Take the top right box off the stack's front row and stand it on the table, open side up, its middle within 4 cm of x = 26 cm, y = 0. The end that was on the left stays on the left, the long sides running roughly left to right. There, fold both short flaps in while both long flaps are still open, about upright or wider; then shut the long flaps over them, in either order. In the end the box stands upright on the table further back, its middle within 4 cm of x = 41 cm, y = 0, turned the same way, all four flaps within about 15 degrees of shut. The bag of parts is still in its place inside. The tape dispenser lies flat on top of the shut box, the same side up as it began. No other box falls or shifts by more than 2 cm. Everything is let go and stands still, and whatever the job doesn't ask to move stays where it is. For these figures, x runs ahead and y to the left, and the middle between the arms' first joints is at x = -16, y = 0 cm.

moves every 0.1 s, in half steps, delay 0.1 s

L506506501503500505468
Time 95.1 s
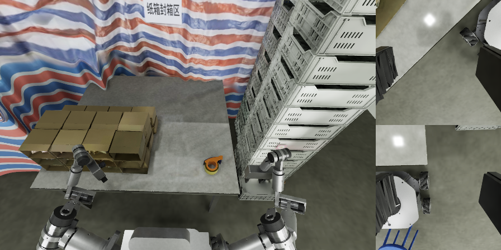C551 R598760356500600502600500496072e621741320 L372760362500600499571499429072e349742330

R496498501 L512510502506500509468
R496498501 L528524503511502518491
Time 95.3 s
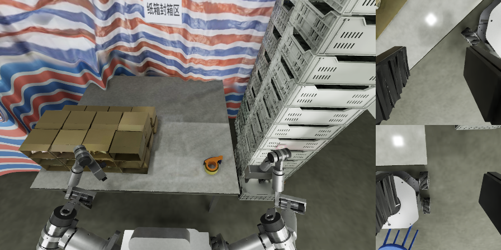C551 R598760356501600502600500496072e621741320 L373761362498600501571502429046e350742330

L542534504515502527500e504498501
L556546506522502537500e519500506
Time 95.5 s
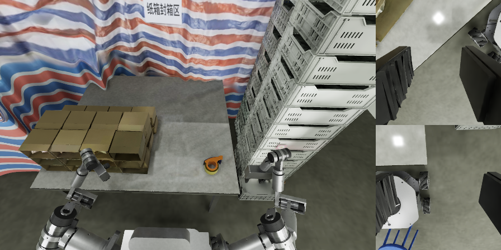C551 R598760356501600502600500496072e621741320 L377764363490599506571511430042e352743330

L559554509529504544500
L561546511533510541500
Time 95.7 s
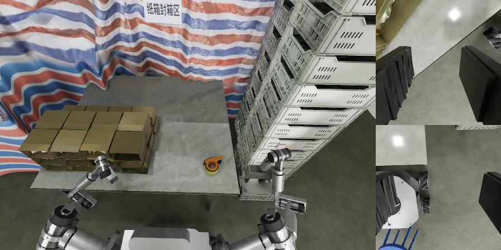C551 R598760356501600502600500496072e621741320 L385771365471594519566534433041e356744330

L552538514536514537500
L537524519542520528500
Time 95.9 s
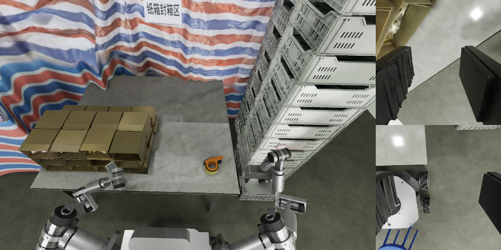C551 R598760356501600502600500496072e621741320 L390774366462588530560547435041e359745331

L527512521545526522500
L517502519543530518500
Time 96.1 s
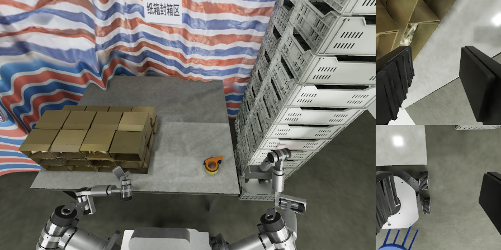C551 R598760356501600502600500496072e621741320 L394777369458577547549563440041e361745331

L508494522544532514500e463500481
L506492521546534515500e454500475
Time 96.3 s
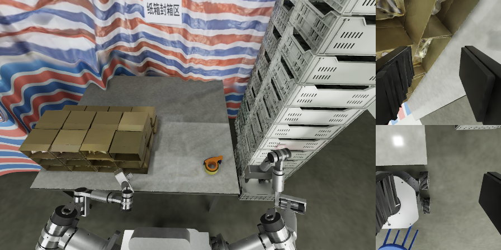C551 R598760356501600502600500496072e621741320 L396776372460565565538576447041e358744330

L507494518544534514500
L507482516543538510500
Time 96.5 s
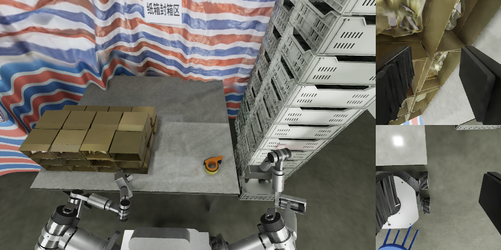C551 R598760356501600502600500496072e621741320 L397775374467550580528586458041e353744327

L506468513541540510500
L502452509537542509500e425456488
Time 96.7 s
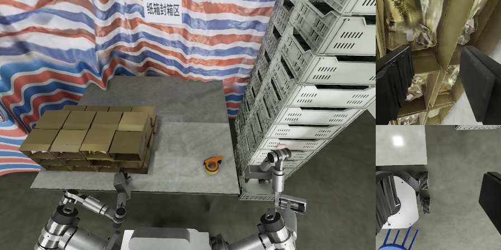C551 R598760356501600502600500496072e621741320 L399771377482531593518594472041e345740327

L507440505531546508500e406446470
L504426501527550507500
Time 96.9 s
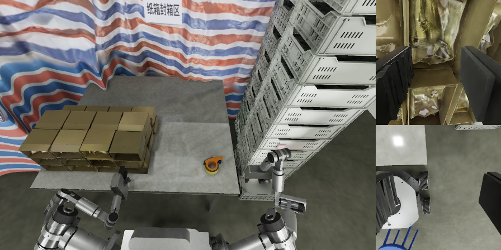C551 R598760356501600502600500496072e621741320 L401767377495521598513597479041e338736324

L500416498526550505500
L493422495522546504500
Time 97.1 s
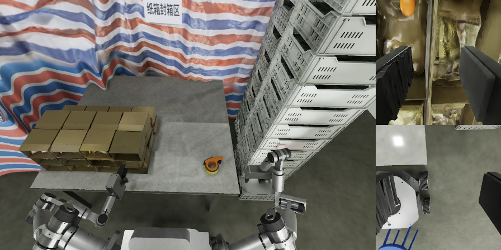C551 R598760356501600502600500496072e621741320 L403759377516512598508599487041e325728317

L500418498524546504500
L498434502519536506500
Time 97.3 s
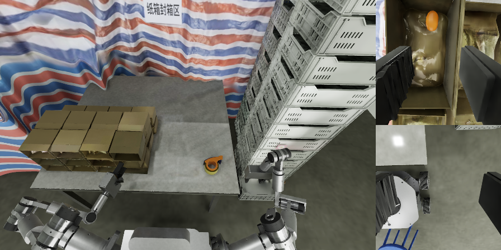C551 R598760356501600502600500496072e621741320 L404748376538502592505600496041e314713311

L500444502516530503500
L497462504510518502500
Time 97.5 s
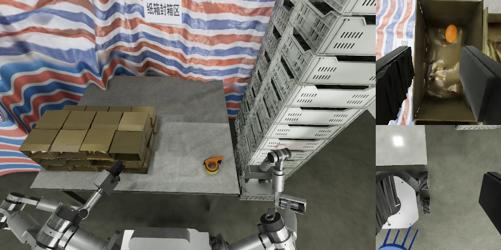C551 R598760356501600502600500496072e621741320 L404742376549497587504600501041e311703311

L498476502508510501500e488472486
L498486502e491490484
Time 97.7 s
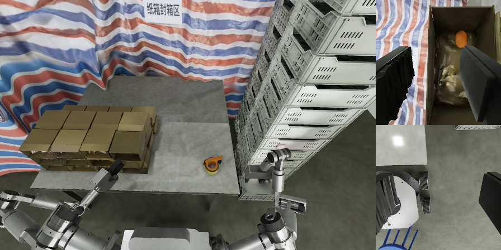C551 R598760356501600502600500496072e621741320 L404740376553496585503600503041e309699311

L497496504
L498496502
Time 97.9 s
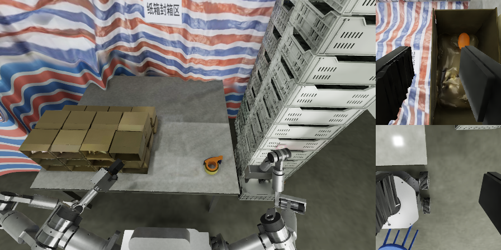C551 R598760356501600502600500496072e621741320 L404739376554495584503600504041e309698310

L498496502
L500496502
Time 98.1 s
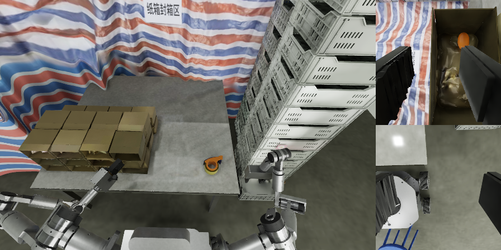C551 R598760356501600502600500496072e621741320 L404740376554495584502600504041e309698310

L500496502
hold
L495494515498496502487
L493490529495492503487
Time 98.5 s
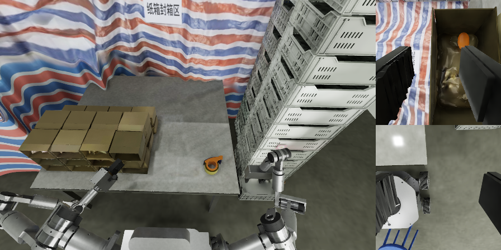C551 R598760356501600502600500496072e621741320 L403739377553496585502600503032e309697310

L493484548493488503500
L494480564493486503500
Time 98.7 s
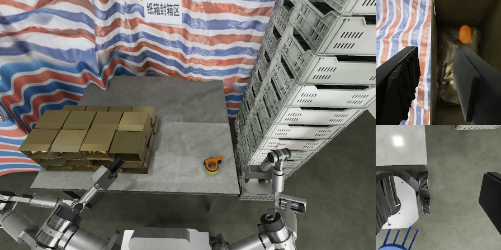C551 R598760356501600502600500496072e621741320 L403739380550498587501600502030e309697310

L500486567498490502500
L508492567500494500500e507528507
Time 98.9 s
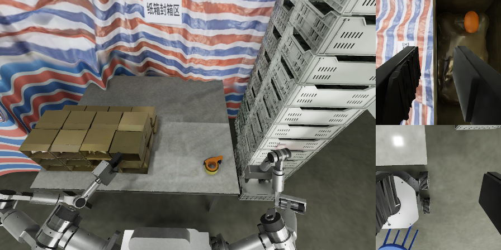C551 R598760356501600502600500496072e621741320 L403736389545501589499600499029e310698312

L508496565e507532505
L508492558502496498500
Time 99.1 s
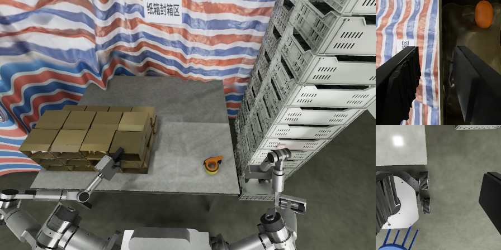C551 R598760356501600502600500496072e621741320 L404736395544501590499600500029e310699313

L503498547
L504498535
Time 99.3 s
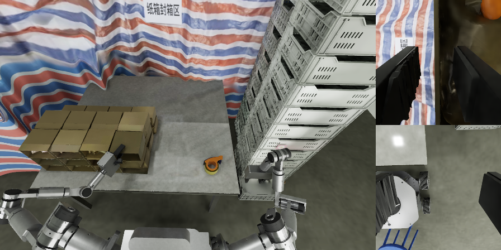C551 R598760356501600502600500496072e621741320 L404736401543501590499600500029e311702314

L502496523
L501496514
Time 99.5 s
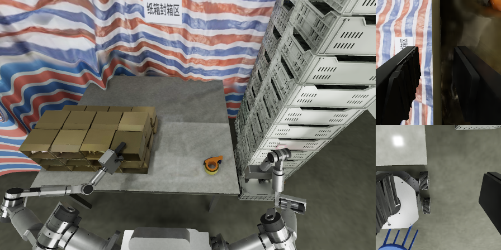C551 R598760356501600502600500496072e621741320 L404736404543501590499600500029e312703315

L501500508
hold
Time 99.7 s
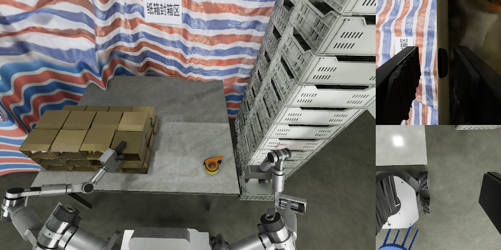C551 R598760356501600502600500496072e621741320 L404736405543501590499600500029e312703315

hold
hold
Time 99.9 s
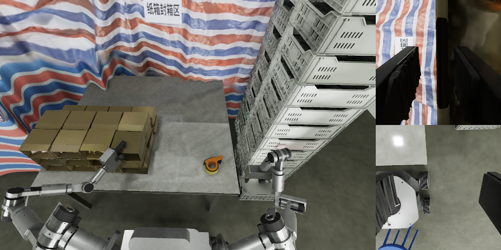C551 R598760356501600502600500496072e621741320 L404736405543501590499600500029e312703315

L500500500498500500471
L500500500500500500471
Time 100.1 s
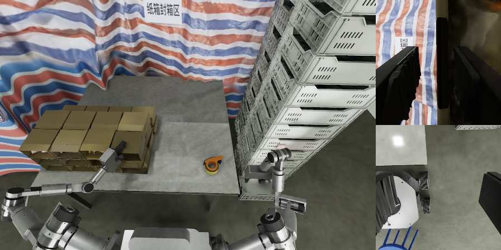C551 R598760356501600502600500496072e621741320 L404737405543501590499600499003e312703315

hold
hold
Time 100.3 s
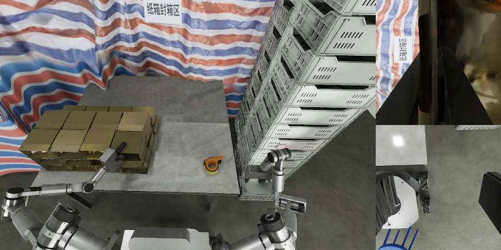C551 R598760356501600502600500496072e621741320 L404737405543501590500600499002e312703315

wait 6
L500496498
L501492496
L513486494
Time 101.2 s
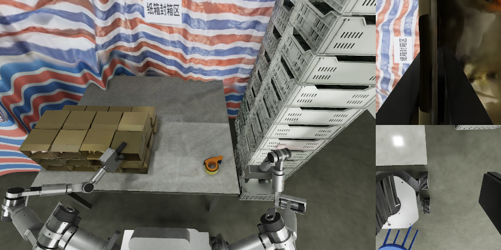C551 R598760356501600502600500496072e621741320 L404737405543501590499600499002e312703315

L524478492
L552482493498500498499
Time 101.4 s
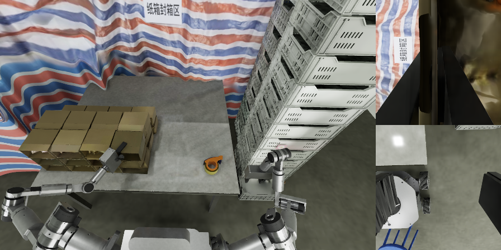C551 R598760356501600502600500496072e621741320 L406734404543502590498600499002e313704316

L580488494
L601492494e558590537
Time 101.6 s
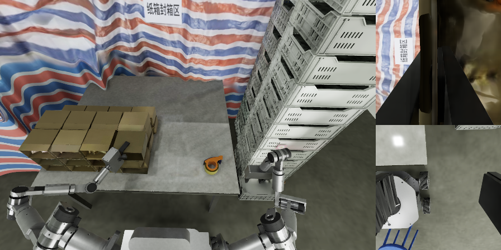C551 R598760356501600502600500496072e621741320 L412733404542502591498600499002e315708318

L609494496e574596540
L614496497497502495499
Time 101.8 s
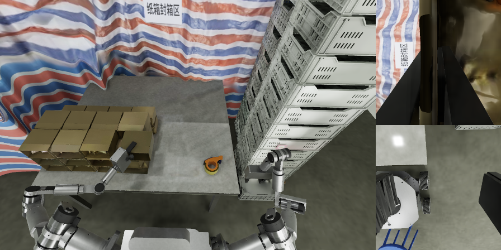C551 R598760356501600502600500496072e621741320 L423733403542502591498600499002e322717323

L612496498494502497499
L610498498488502498499
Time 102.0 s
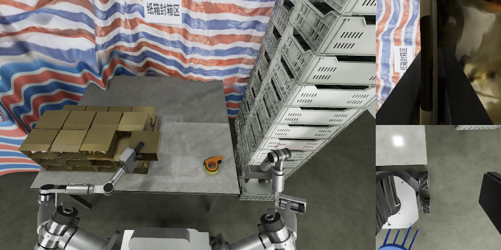C551 R598760356501600502600500496072e621741320 L435732403543503590499600497002e332725328

L606500497484502497499
L589518492472502499499e592532533
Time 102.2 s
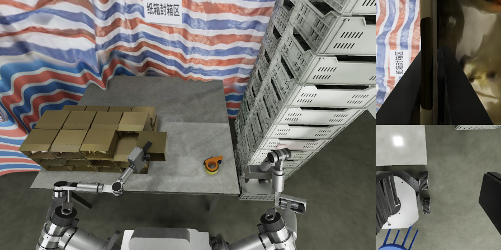C551 R598760356501600502600500496072e621741320 L449733403543509590500600490002e345731335

L572534485461502501499e583524525
L557546480449500499499
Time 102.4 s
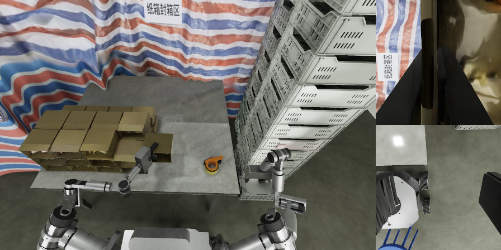C551 R598760356501600502600500496072e621741320 L455736403542519588498598480002e352733338

L549554477443500500499
L545554476443502500499
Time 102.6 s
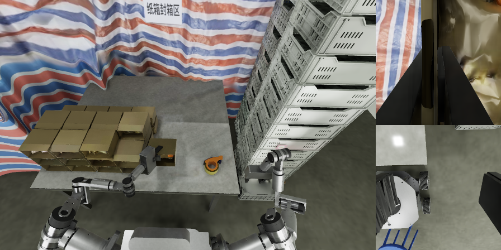C551 R598760356501600502600500496072e621741320 L460742400542537583498592460002e360733341

L547552476441502499499
L543554477443500500499
